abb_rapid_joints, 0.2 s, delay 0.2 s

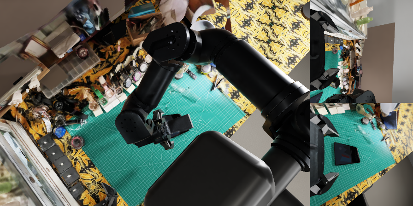R joints 106 -171 -55 -92 40 -57 61, 211 -96 72, -8 -35 -93, -88 46 -10, 107. L joints 72 13 7 -150 10 3 -2, 248 224 276, 94 -17 -28, -17 -98 1, 107. Camera 176 6 1048, 14 -14 -98, -72 -70 0
T_ROB_R: MoveAbsJ [106.3,-170.7,-55.0,-91.6,39.9,-56.5,61.4], vmax, fine, tool0;
T_ROB_R: g_MoveTo 106.6;
T_ROB_L: MoveAbsJ [72.0,12.6,6.6,-149.7,9.8,3.3,-2.5], vmax, fine, tool0;
T_ROB_L: g_MoveTo 106.6;

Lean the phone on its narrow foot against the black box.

T_ROB_R: MoveAbsJ [109.4,-170.4,-58.7,-87.0,43.6,-66.8,58.6], vmax, fine, tool0;
T_ROB_R: g_MoveTo 106.2;
